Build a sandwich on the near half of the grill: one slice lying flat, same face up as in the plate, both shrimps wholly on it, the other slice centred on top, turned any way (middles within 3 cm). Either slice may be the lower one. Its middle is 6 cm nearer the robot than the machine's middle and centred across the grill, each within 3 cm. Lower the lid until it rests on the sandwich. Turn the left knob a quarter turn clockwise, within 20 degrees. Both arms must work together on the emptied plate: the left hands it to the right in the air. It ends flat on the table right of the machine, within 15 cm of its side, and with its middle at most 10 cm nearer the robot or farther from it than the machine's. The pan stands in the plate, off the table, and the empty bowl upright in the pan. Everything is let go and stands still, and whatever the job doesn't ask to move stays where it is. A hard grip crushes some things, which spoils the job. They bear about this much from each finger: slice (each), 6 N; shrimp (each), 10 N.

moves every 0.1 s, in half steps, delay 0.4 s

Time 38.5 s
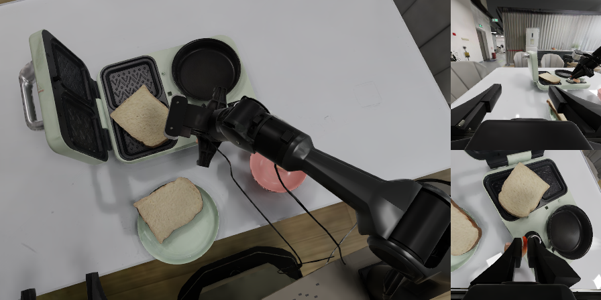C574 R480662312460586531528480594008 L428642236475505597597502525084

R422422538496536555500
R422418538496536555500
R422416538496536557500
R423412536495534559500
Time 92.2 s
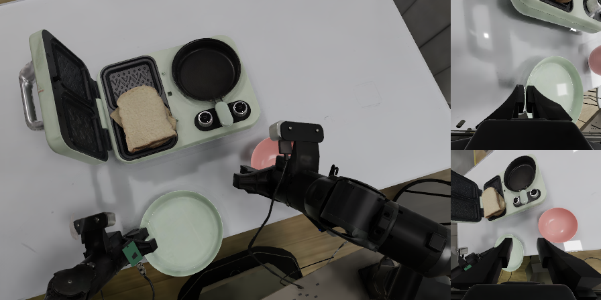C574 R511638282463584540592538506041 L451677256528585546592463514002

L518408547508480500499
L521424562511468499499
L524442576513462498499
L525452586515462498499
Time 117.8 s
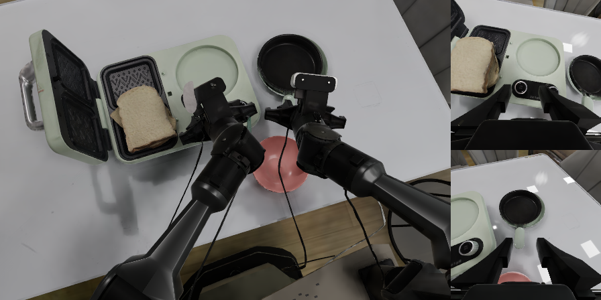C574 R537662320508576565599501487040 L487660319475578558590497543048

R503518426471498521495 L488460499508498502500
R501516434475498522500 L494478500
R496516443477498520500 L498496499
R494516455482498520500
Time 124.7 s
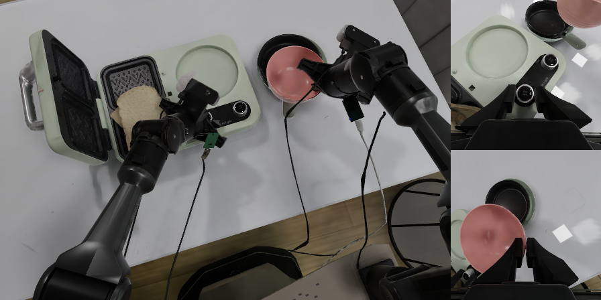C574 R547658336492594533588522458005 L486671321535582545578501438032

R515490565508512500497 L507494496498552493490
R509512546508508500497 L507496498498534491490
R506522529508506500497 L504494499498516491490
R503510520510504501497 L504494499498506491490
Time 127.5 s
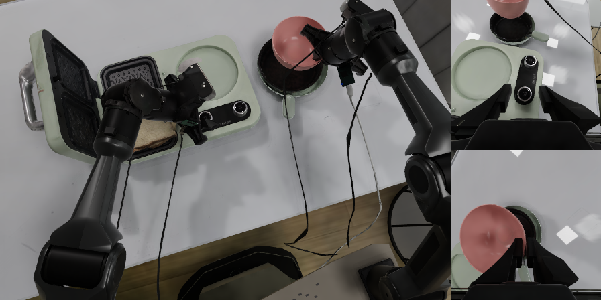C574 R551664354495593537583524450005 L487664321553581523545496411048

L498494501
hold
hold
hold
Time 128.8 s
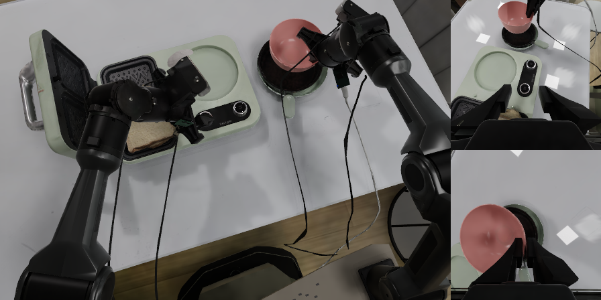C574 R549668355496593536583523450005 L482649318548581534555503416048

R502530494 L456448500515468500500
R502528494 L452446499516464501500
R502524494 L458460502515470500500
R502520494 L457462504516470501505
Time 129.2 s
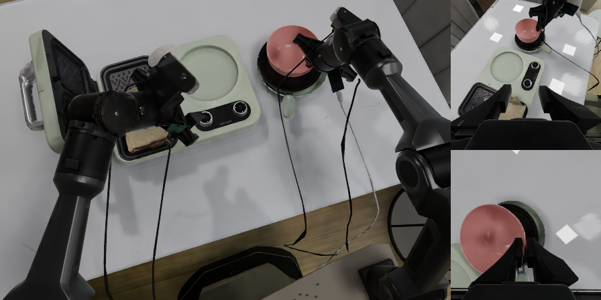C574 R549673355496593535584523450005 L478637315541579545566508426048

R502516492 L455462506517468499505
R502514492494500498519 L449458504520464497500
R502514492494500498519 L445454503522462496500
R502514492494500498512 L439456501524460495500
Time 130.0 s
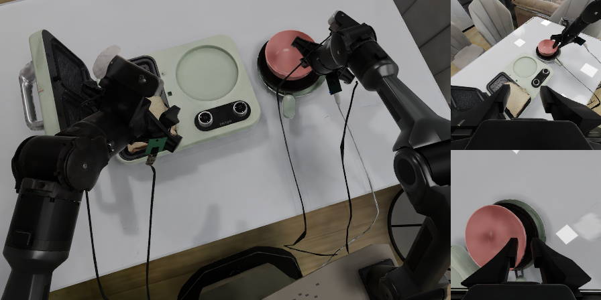C574 R549675355496594535584522450022 L466618307525570567588513454052

R504432472500500500506 L423484499528458491500
R505422468498500499516 L421498498526460491506
R504418464498500499513 L423506499524464490506
R504438472498500501505 L445508509520476495500
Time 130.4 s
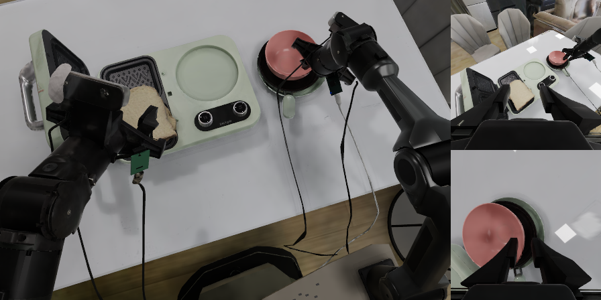C574 R549673353497594534584521449025 L458611302514561578597509476052

R503464484 L449518510518478497500
R500486492 L444526507518478497500
R500496494 L441540504514476494500
R501496496 L439546501514478496500
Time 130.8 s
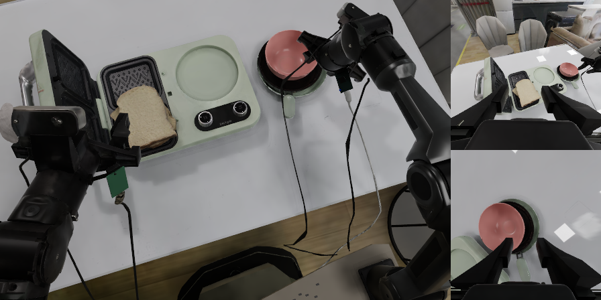C574 R549661349497594534584521449040 L447611296501553585600501499058

R501496496 L445552503511480497500
R501496496 L451556504509484496500
R502496499 L458556509507488498500
R502496501 L466552511504494499500
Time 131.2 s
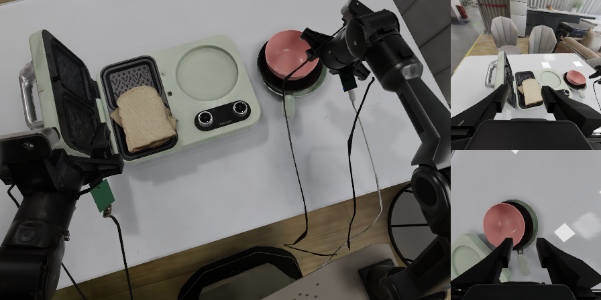C574 R549660348497594534584521449040 L438616291492550586599493514058

L473546513502496501500
L484534518
L490530520503502505505
L490530520502504507505
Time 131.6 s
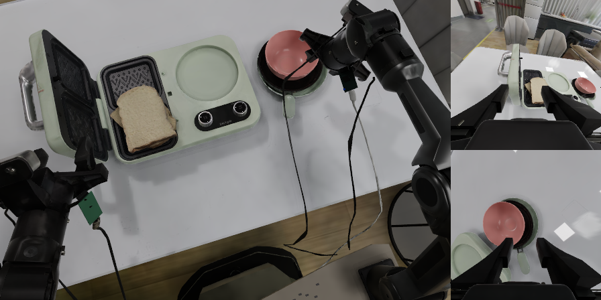C574 R549659348496594533584521450040 L430623287484549586595485526058

L491532518500504506500
L492532519500504506500
L492530519498506506500
L494530521498506506500
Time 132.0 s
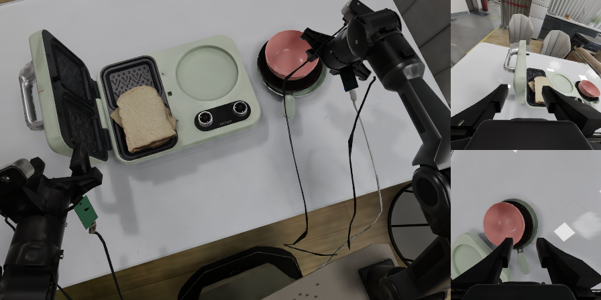C574 R550659348496594533584521449040 L428627286482549585594482530062

L494532519498506508500
L496530520500506508500
L498526522500508508500
L500522523500510508500
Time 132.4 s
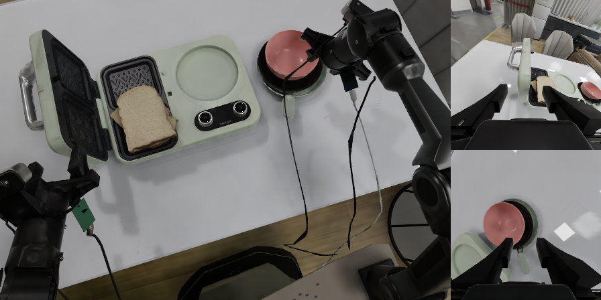C574 R550659348496594533584521449040 L426629285481550585592480533062

L502520523499510510500
L502520523499510510500
L502520523500510508500
L503520520498508508500
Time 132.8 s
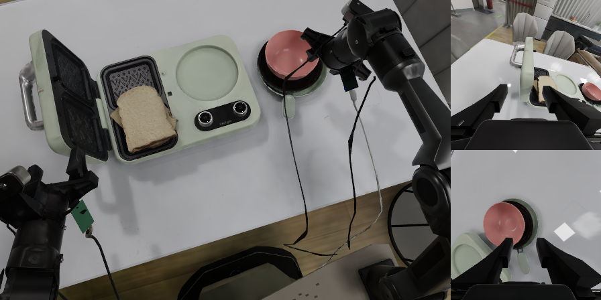C574 R549659348496594533584521449040 L425630285480549585592480534062

L502516513496506505500
L502508507
L501502504
hold
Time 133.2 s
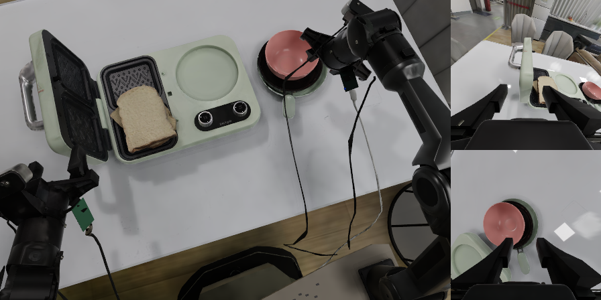C574 R549659348496594533584521449040 L426632287481549585593482531062

hold
hold
hold
hold
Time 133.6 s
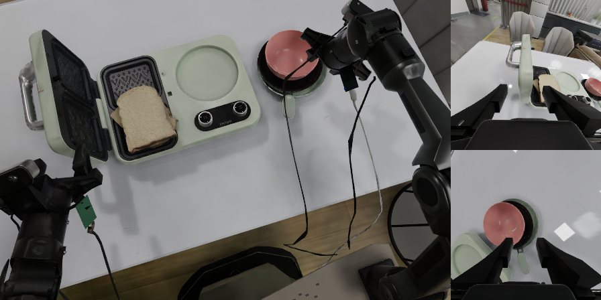C574 R549659348496594533584521449040 L426633287482550585594485529062

hold
hold
hold
hold
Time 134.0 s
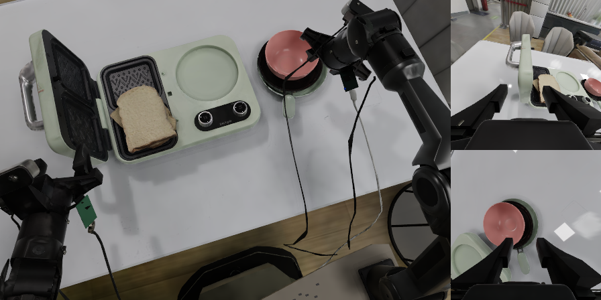C574 R549659348496594533584521449040 L426633287482550585594484530062

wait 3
L494512519
L491524539
L489528551500498500494
L489526551502500501494
L509510540502500509493
L529498529499498518500
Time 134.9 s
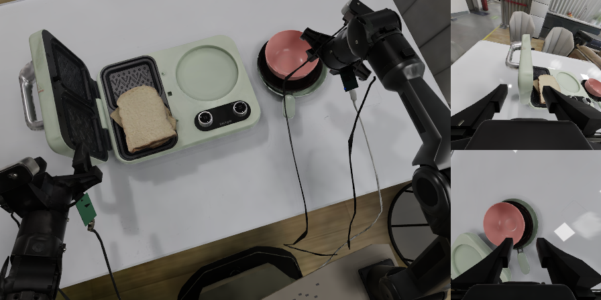C574 R549659348496594533584521449040 L425635290482550584594484530062

L546488522497496526500
L547486516495494532500
L563484520495500532500
L573486521494504534500
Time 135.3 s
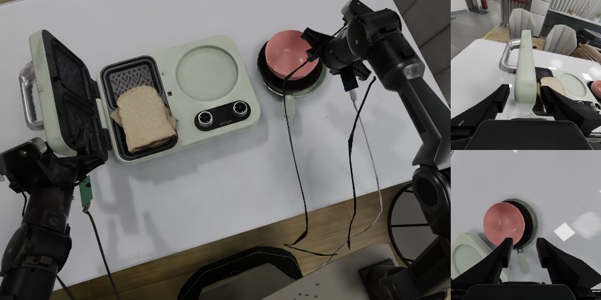C574 R549659348496594533584521449040 L426639298481551584595486529054

L573494521494504536500
L570500518493502538500
L547500511496502528500
L535502508496500528500
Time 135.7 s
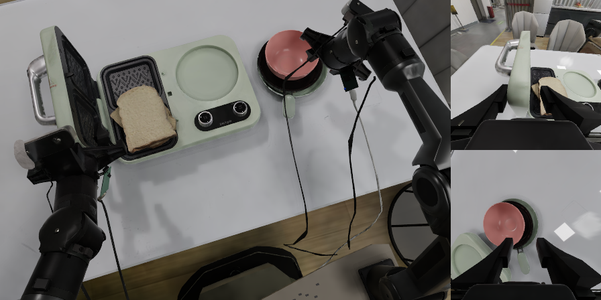C574 R549659348496594533584521449040 L433638301471550581594502533054

L526504503496498528500
L524504503495496530500
L509498498499494525500
L503496497500494523506
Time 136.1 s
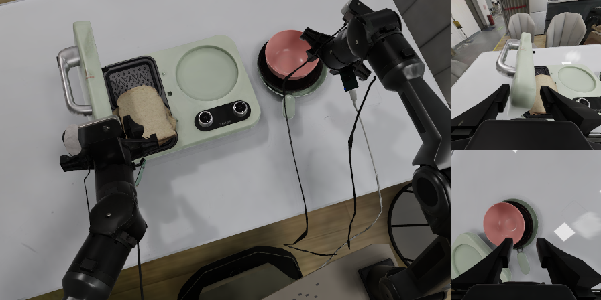C574 R549659348496594533584521449040 L444639305468550581595514529053

L497496495500492523506
L495494494500492523500
L493494494500492523500
L493494494502492523500
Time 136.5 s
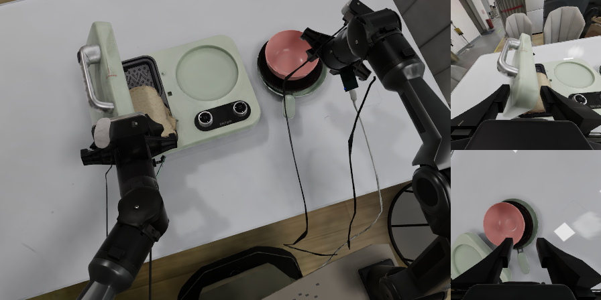C574 R549659348496594533584521449040 L450641306466549580594521526056

L493492494501490525500
L490490493502490523500
L482486491503490520500
L476482489503490518500
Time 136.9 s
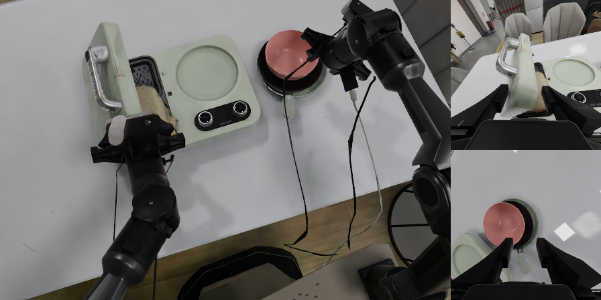C574 R549659348496594533584521449040 L453643307465549579593526525059

L472478488506490516500
L472478488506490516500
L472478488506490516500
L472478488506490516500
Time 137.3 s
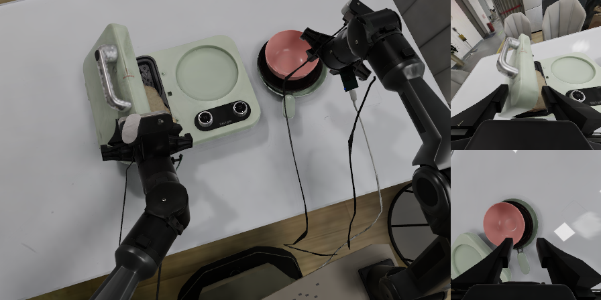C574 R549659348496594533584521449040 L455645308464549579592529524059

L472478488504490514500
L472480488503488511500
L476484491504490507500
L481486492503492505500
L491490495
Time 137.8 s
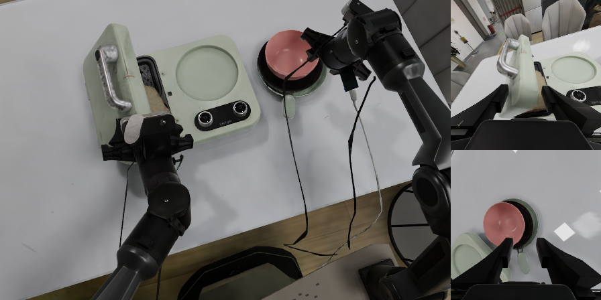C574 R549659348496594533584521449040 L455644308462547579591532524059

L495492496
L494492498
L496494499
L496494499
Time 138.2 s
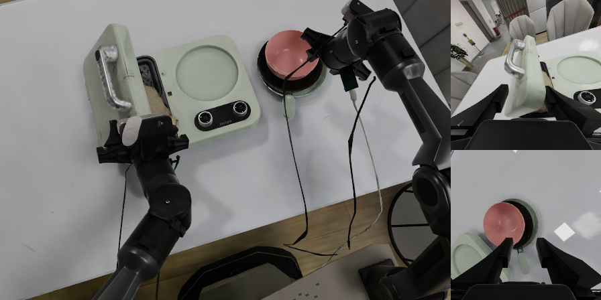C574 R549659348496594533584521449040 L452643307457546578589535528059

L496494499
L496494499
L496494499
L496494499
L496494499
L504504501499500504500
L513512504498500508500
L519520508495500511500
L526530512494502513500
L532538513492504512500
L537546515490506512500
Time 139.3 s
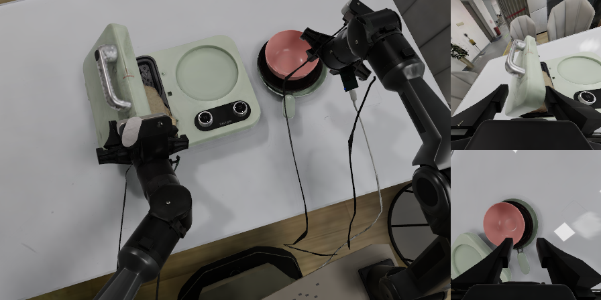C574 R549659348496594533584521449040 L452643306456545578589536529059

L537544515490508512508
L535542514492508512508
L533542514492506514511
L537544515492506512508
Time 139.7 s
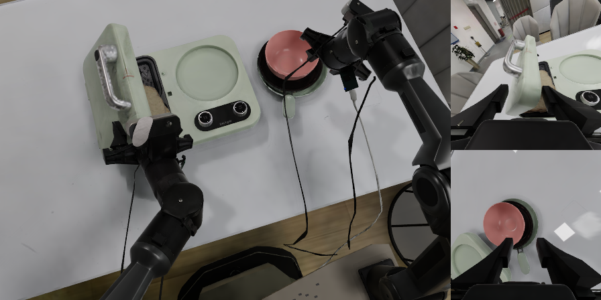C574 R549659348496594533584521449040 L454645307452543576586541531059

L540548514490508512509
L540550514490510512506
L540552514490510512508
L538552513490508512505
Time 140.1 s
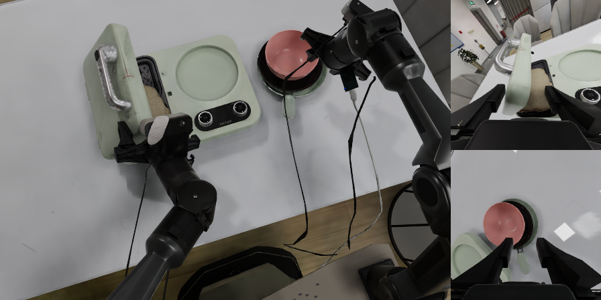C574 R549659348496594533584521449040 L457647308448541575582547531074

L530546511491508508500
L522538509492508506500
L513522506493508504500
L508512502493508502500
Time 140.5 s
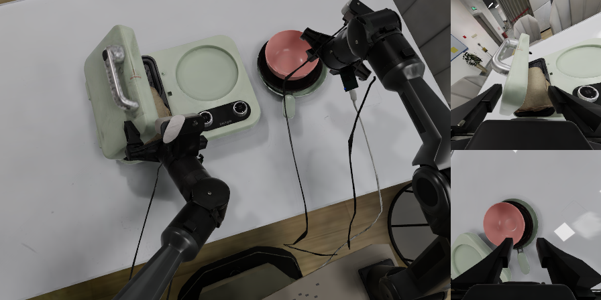C574 R549659348496594533584521449040 L460650309446540574580553530084

L518504487493508502500
L531498472496506501500
L538496461496506501500
L536498461496506501500
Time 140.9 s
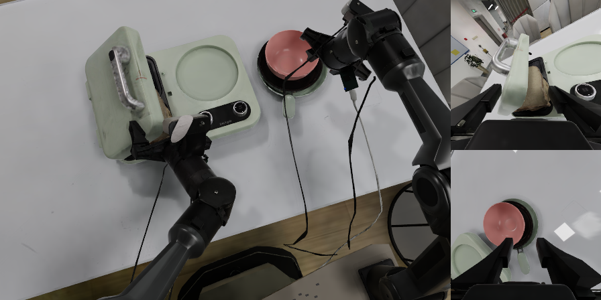C574 R549659348496594533584521449040 L461651309446540574579555528084

L529502465495506503500
L519508478495504503500
L518510482495506503500
L517512484495508503500
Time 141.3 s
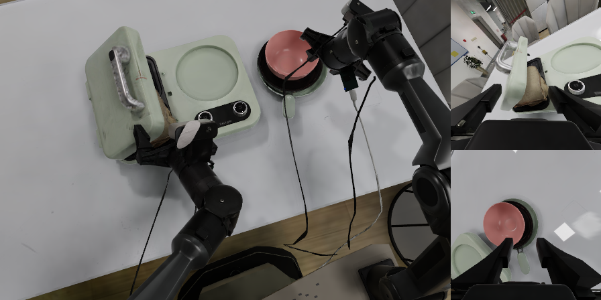C574 R549659348496594533584521449040 L466648305448540575580554527084

L517512484494508505500
L517512484494508505500
L517512484494508505500
L517512484495508503500
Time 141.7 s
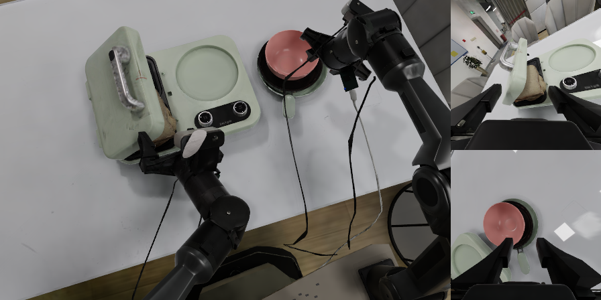C574 R549659348496594533584521449040 L468646301449540576580554526084

L516514488495508503500
L513516491494506505500
L509520496494506505500
L509520498494506505500
